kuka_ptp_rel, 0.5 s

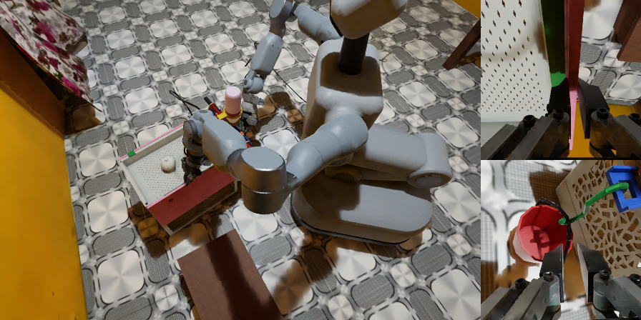R joints 14 39 -103 96 4 16 -3, 351 -84 179, 10 70 -71, 75 41 52, 15. L joints -61 -42 109 -109 4 15 67, 491 310 422, 28 29 -92, -73 69 0, 8. Camera 208 707 1366, 9 -49 -87, -98 -18 0

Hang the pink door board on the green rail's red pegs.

R: GRIP(15.6)
L: PTP_REL {A1 0.00, A2 -0.15, A3 0.09, A4 -0.30, A5 0.24, A6 0.73, A7 -0.06}
L: GRIP(23.7)
